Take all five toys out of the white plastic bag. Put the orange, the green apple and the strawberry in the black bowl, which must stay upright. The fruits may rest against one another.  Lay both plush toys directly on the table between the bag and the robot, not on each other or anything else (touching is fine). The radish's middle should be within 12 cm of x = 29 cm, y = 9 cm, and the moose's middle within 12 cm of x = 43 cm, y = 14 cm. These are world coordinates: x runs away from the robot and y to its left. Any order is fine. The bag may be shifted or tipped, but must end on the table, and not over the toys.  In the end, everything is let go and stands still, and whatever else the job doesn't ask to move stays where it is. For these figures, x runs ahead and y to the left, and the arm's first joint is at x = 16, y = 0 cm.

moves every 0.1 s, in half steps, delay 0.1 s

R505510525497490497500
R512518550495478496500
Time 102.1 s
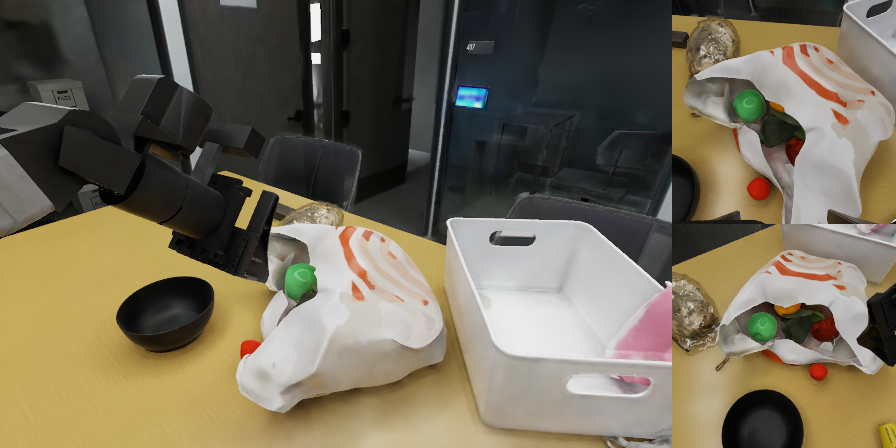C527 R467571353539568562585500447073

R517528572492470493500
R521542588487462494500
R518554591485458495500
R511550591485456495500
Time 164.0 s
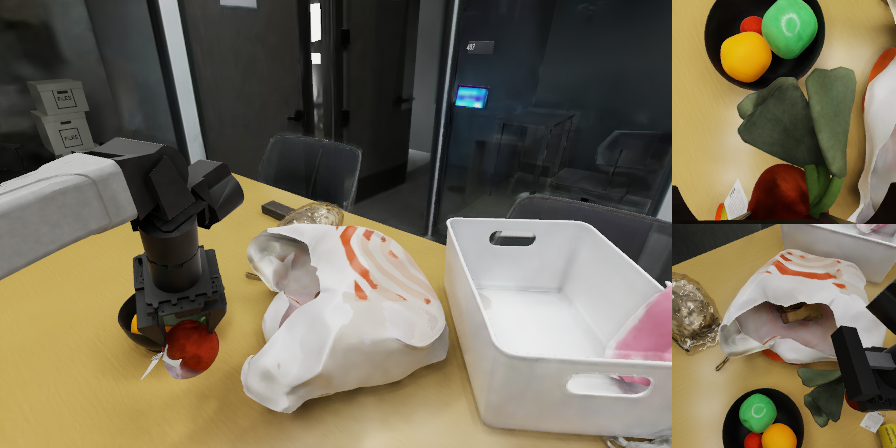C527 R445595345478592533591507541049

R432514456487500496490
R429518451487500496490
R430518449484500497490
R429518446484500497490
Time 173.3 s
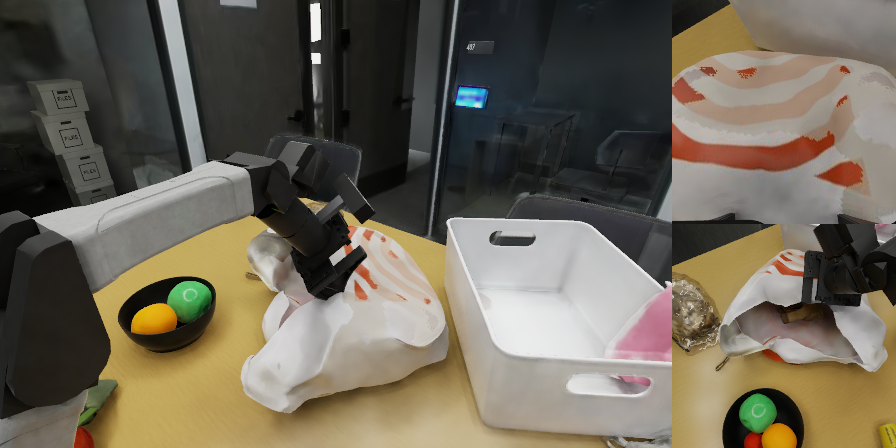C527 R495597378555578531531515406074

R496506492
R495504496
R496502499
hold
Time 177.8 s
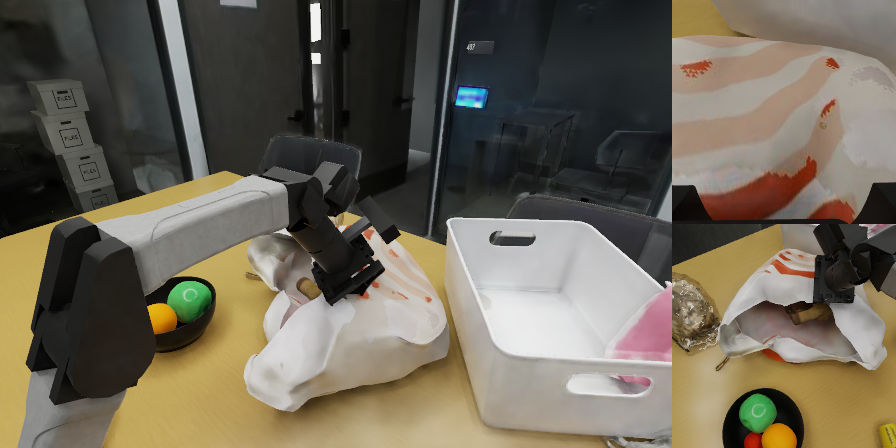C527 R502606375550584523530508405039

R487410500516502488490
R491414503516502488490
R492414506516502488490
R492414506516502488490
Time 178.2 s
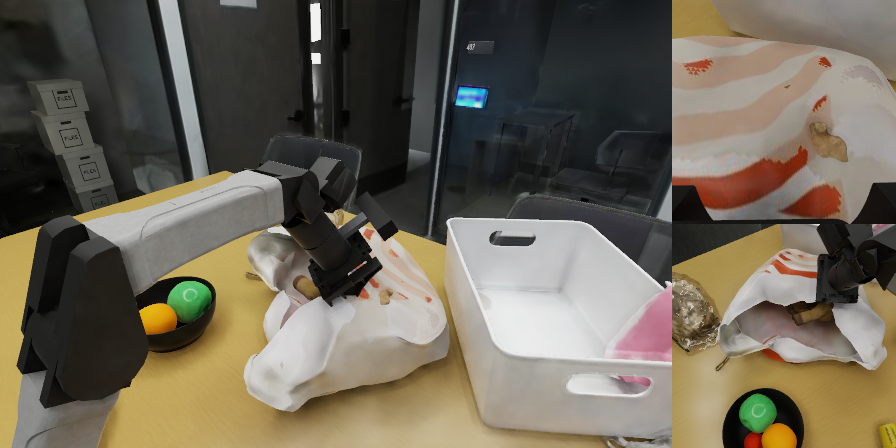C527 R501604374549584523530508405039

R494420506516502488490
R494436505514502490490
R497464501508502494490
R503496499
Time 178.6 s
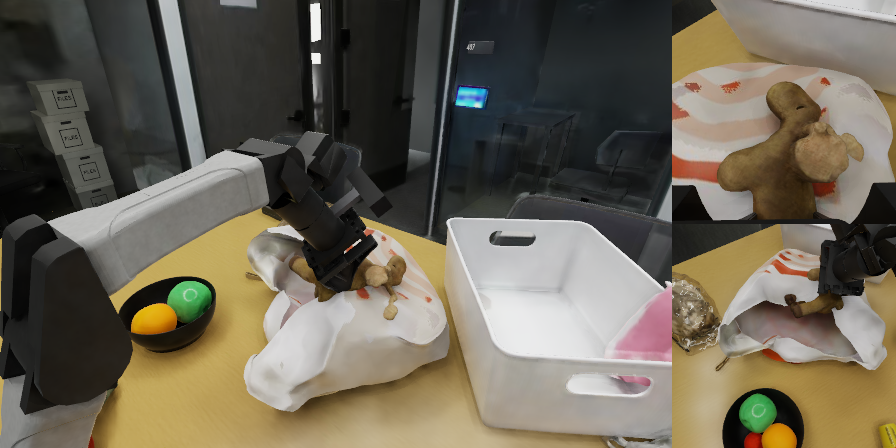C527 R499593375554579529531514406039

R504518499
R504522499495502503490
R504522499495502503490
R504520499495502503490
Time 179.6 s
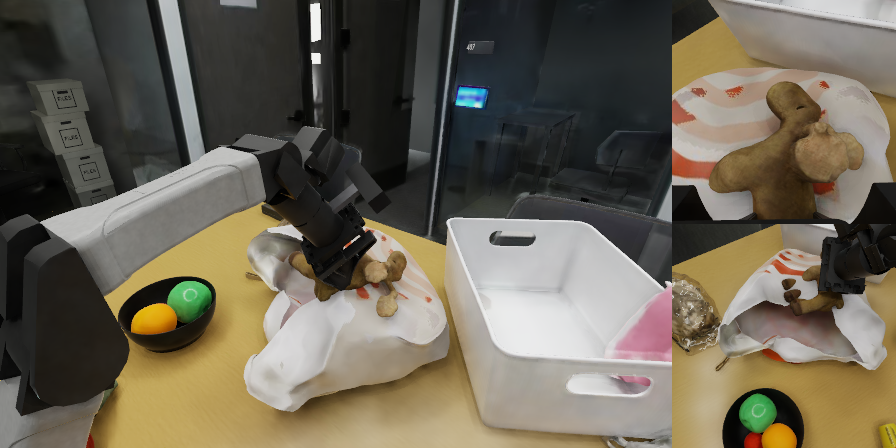C527 R500592375554579529530514406039

R501504498
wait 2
R473504487496486499490
R447504475494472500490
R424496468494458498490
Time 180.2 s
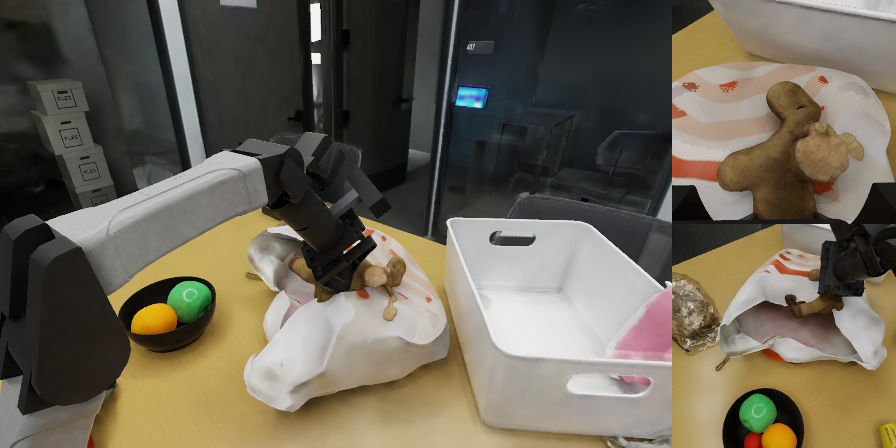C527 R499594375553580528530513405039

R415456478504448493490
R413430490516442490490
R416428495518438489490
R416444495516438490490
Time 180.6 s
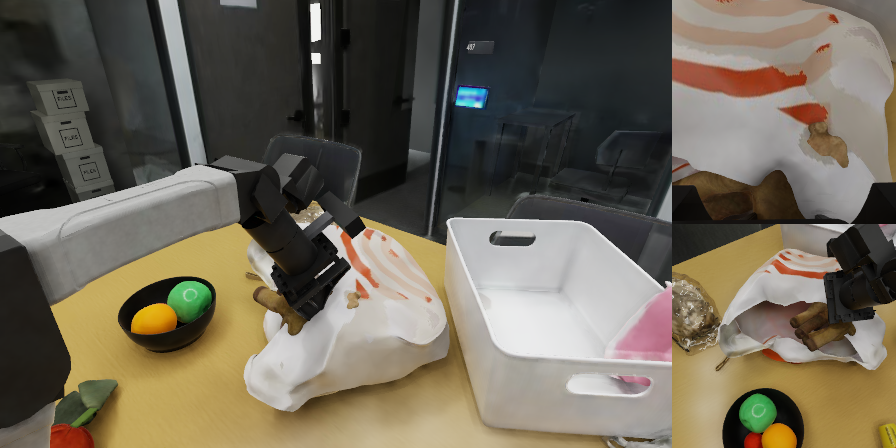C527 R485600365543586527547504412039

R415460490513438493490
R413466490510438495490
R411466489510438495490
R412462487510438495490
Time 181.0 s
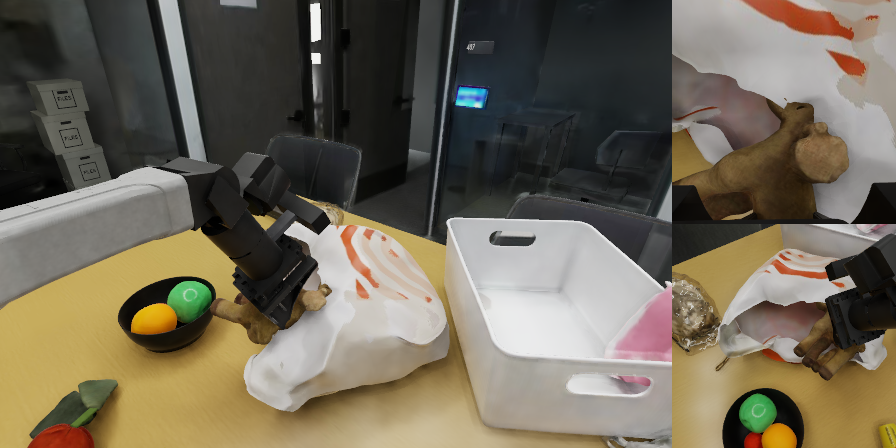C527 R473599360534587535567503426039

R409464484509438497490
R407468477507438498490
R403476470504438499490
R401484463500438500490
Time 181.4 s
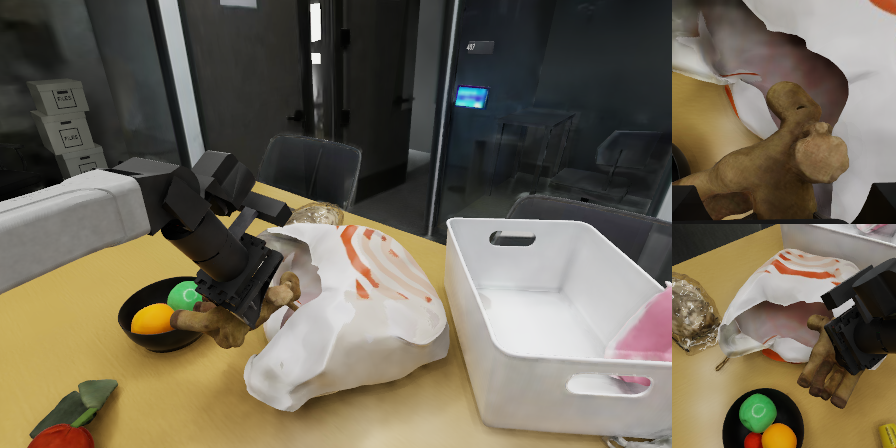C527 R461597358525587543584503446039

R401490461499438502490
R413508464499444502490
R422524467501450503490
R444546478503464503490
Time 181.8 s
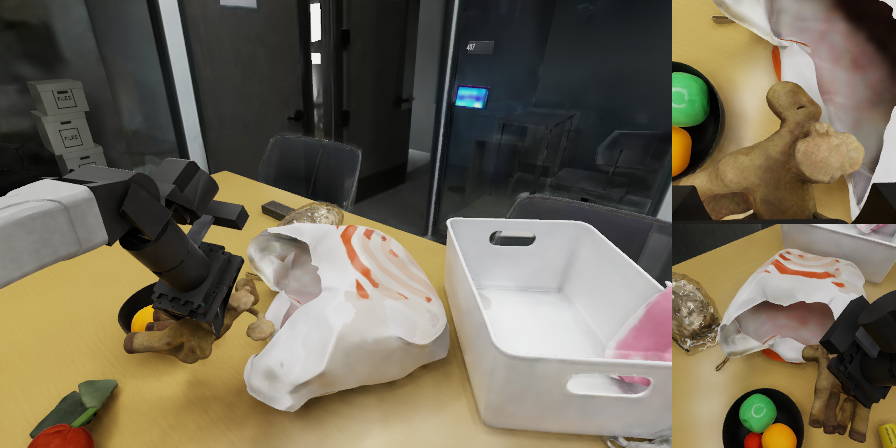C527 R448599352513589545595502468039

R463556493508476500490
R481552513515484498490
R491538529522486496490
R499522537526488496490
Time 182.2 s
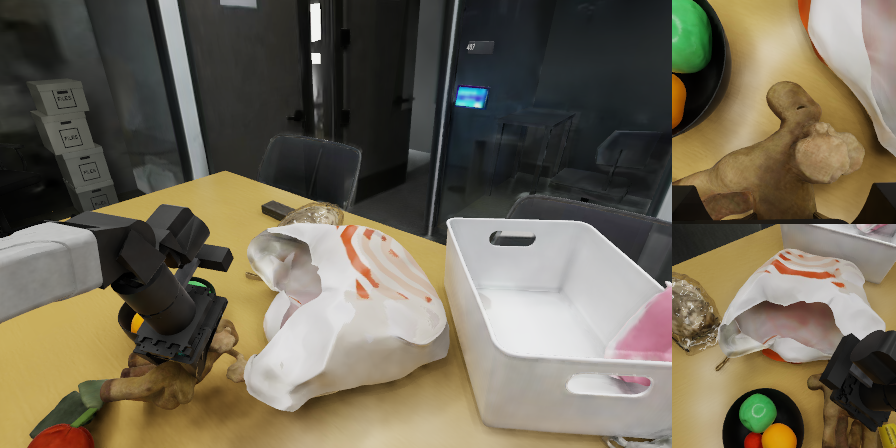C527 R442613345506593537597503475039

R500498542529488494490
R498494539526488496490
R497492537526488496490
R496496532524490497490
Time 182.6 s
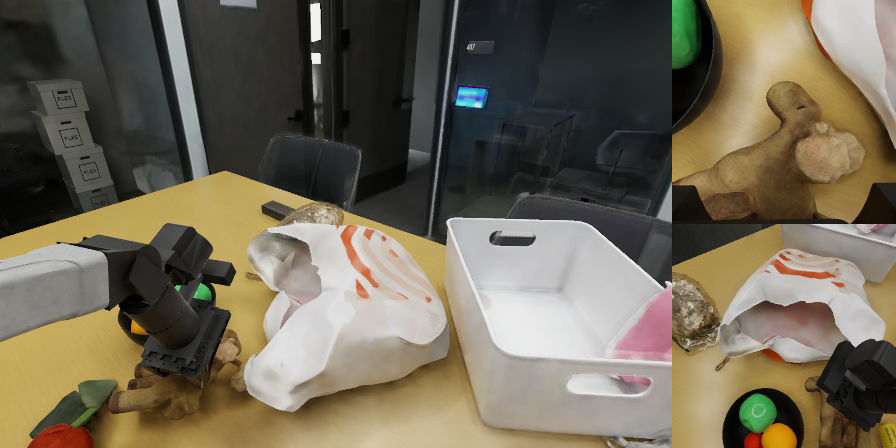C527 R442618347507592539597503476039

R494496527521490498490
R495492528522490496490
R495490530522490496490
R494492527520490498490
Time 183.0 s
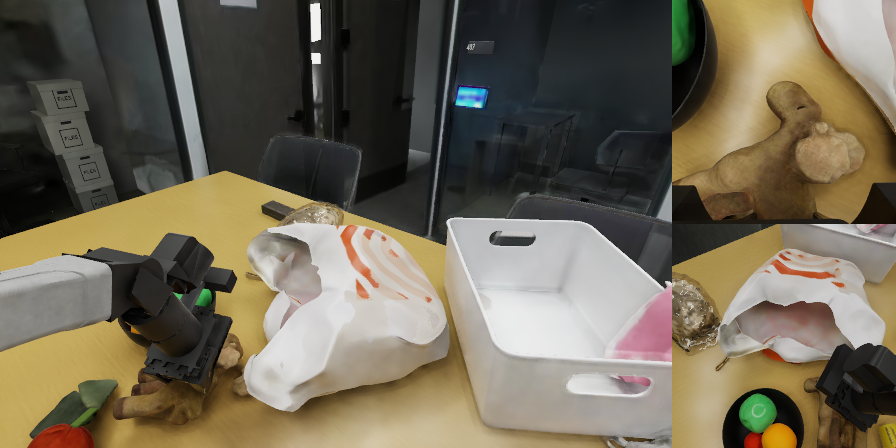C527 R442621347507591540597503476039

R493496523517490499490
R492496520515490498490
R492494519515490500490
R491492516513490500490
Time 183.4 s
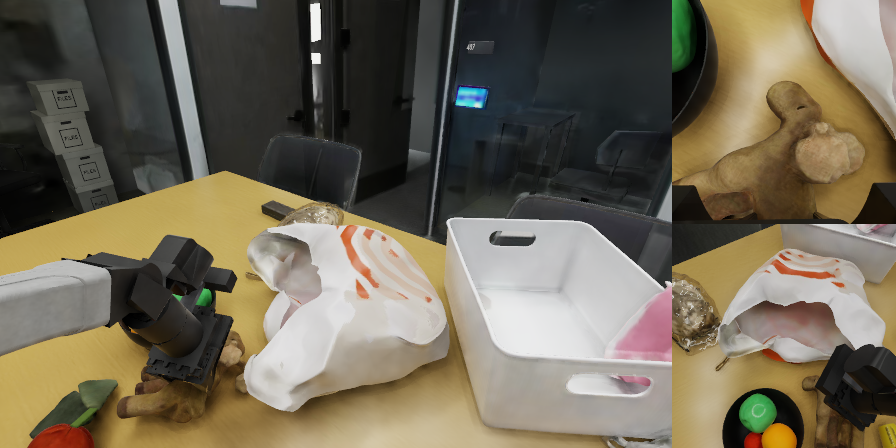C527 R443622348508590543597503476039

R491492516513490500490
R491492516513490500490
R491492516513490500490
R491492514511490499490
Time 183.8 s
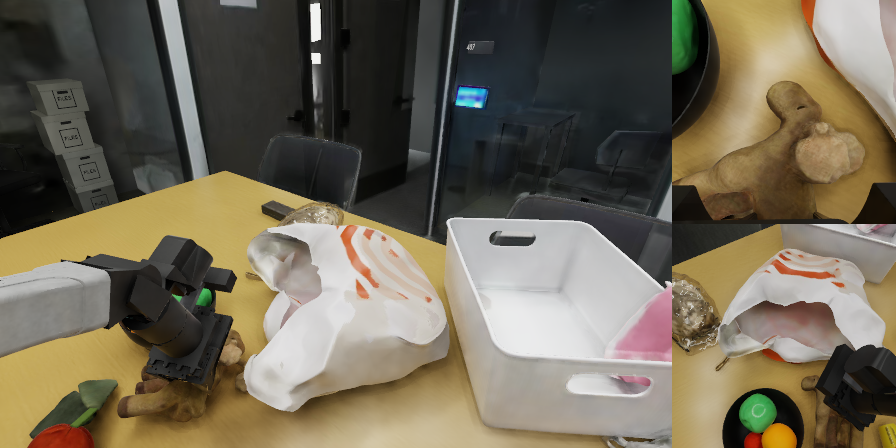C527 R442622349508589544597503477039

R493492510506492500490
R496492507504494499490
R499494504
R502494501
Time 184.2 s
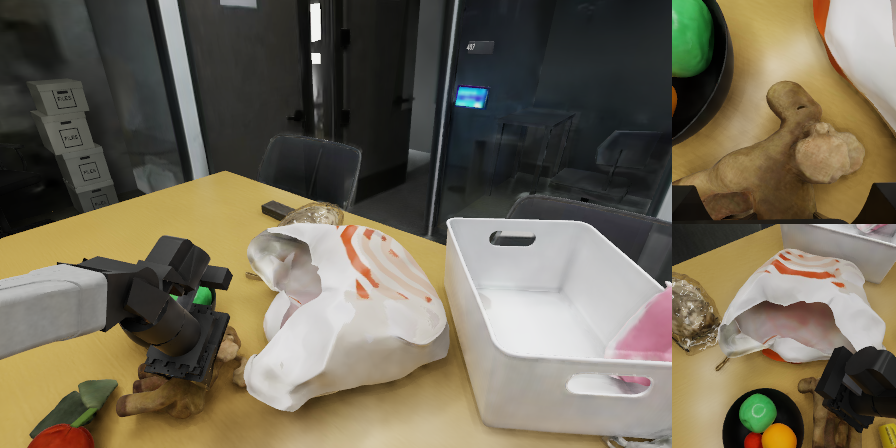C527 R441622350506588547598504481039

R502496501
R502496501
hold
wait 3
R502498501500502500530
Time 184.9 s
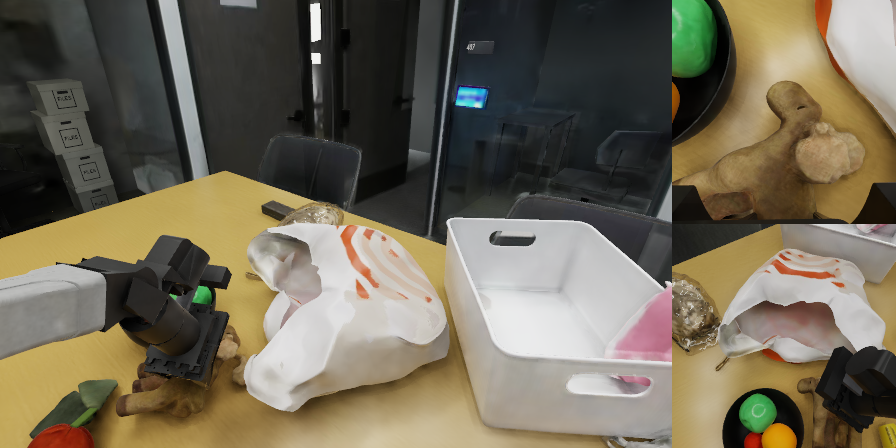C527 R441621350506588548598504481039

R502498501500502500530
R502498501500502500522
hold
hold
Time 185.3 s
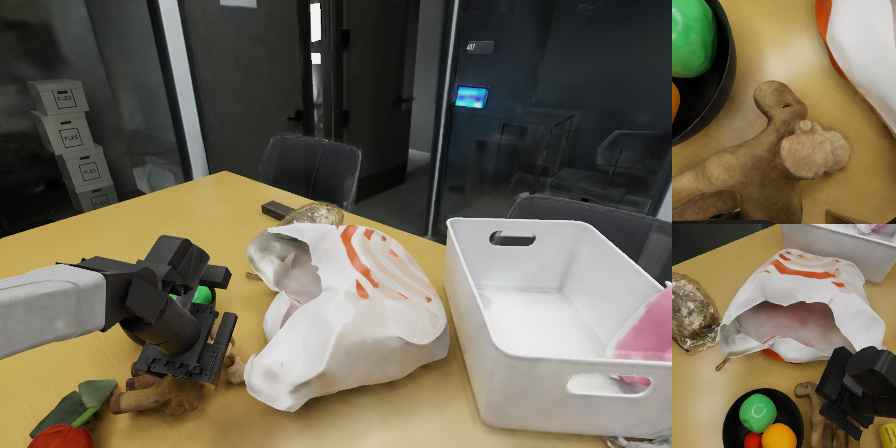C527 R441621350506588548598504481069

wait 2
R500470494
R500442487
R498416480
R498406472
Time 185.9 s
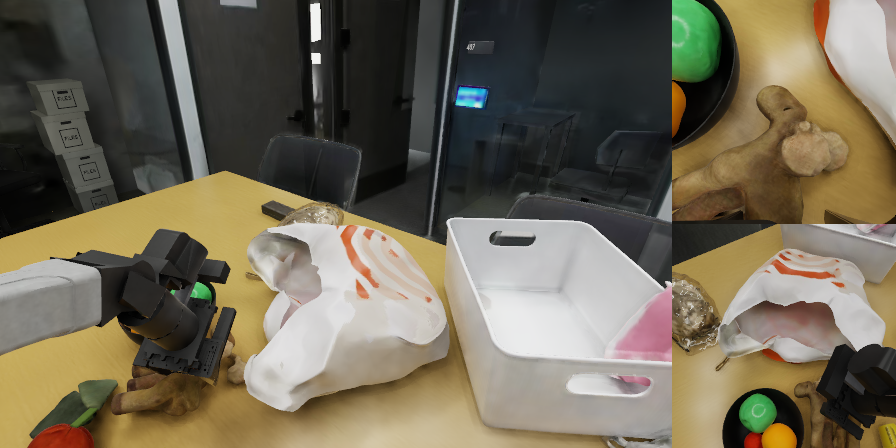C527 R441617351506587550598504481068

R494414458493500502500
R491428447486500504500
R494434439484500505500
R496432438484500505500
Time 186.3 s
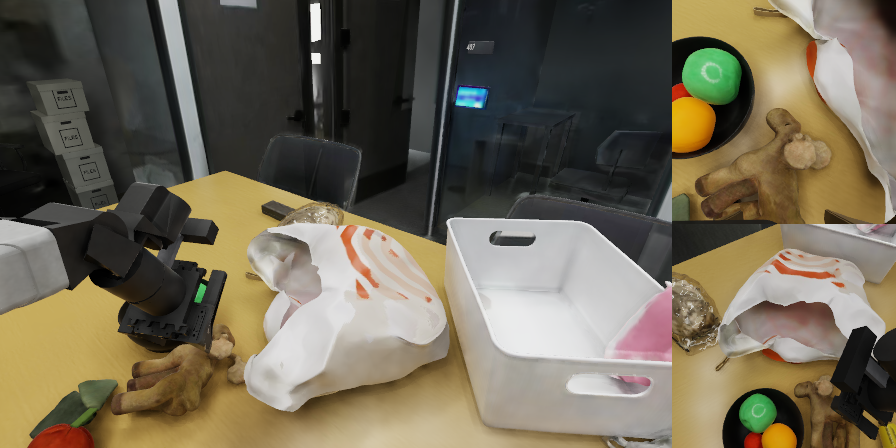C527 R442601350508584554598503481068

R496456446484498505500
R490482457486496506500
R488506465483496507500
R491512470486498506500
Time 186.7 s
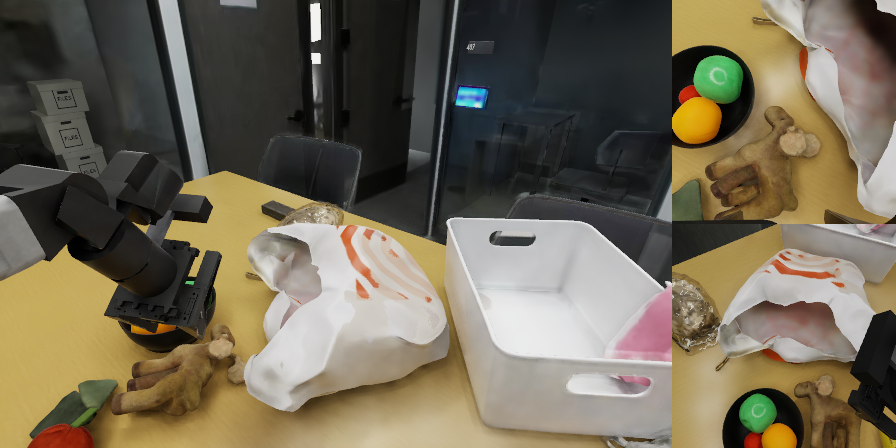C527 R442592347509584553598502481068

R493510477488498505500
R495508482490498505500
R496506486492498504500
R499504491495498503500
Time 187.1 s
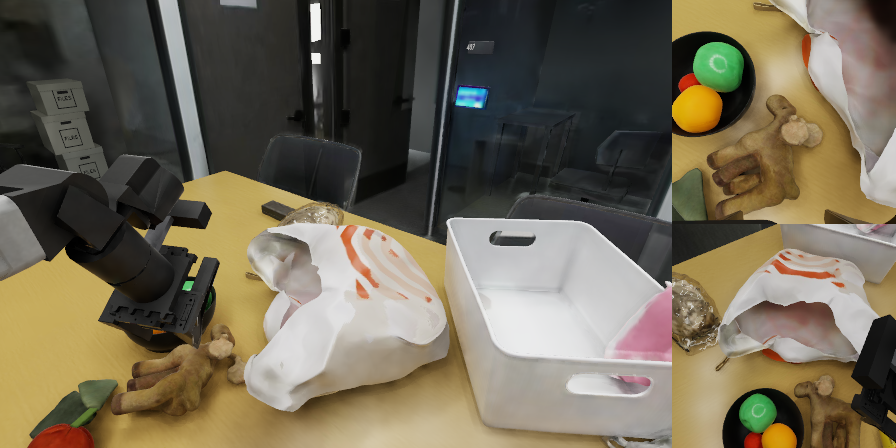C527 R441593344507586550598503481068

hold
hold
R501498504
R501500504
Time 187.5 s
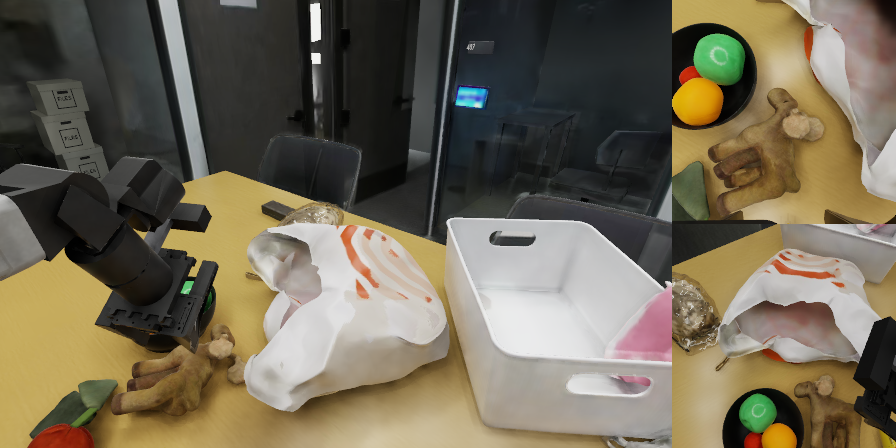C527 R441593343506588548598504482068

R501502504
R501502503
R501502503
R501502503
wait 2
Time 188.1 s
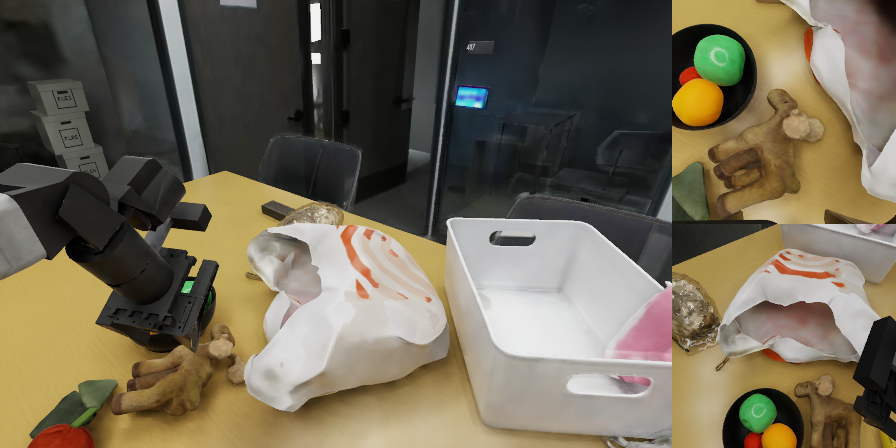C527 R441593343506588548598504482068

hold
hold
hold
hold
